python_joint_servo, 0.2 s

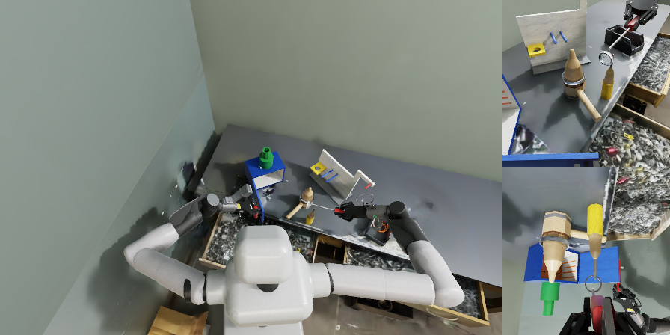R joints 47 108 -71 -99 -117 9 -62, 325 -365 214, 36 72 -59, -90 44 -1, 18. L joints -60 58 77 -113 -56 28 -27, 386 4 171, 17 -78 -60, -98 -22 0, 16. Camera -161 42 1340, 56 -2 -83, -6 -100 -2
right.servo_j([0.824, 1.889, -1.239, -1.726, -2.043, 0.163, -1.086])
right.gripper.move(0.018)
left.servo_j([-1.049, 1.004, 1.336, -1.979, -0.972, 0.495, -0.467])
left.gripper.move(0.016)

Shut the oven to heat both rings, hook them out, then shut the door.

right.servo_j([0.822, 1.889, -1.240, -1.725, -2.044, 0.166, -1.091])
right.gripper.move(0.000)
left.gripper.move(0.000)
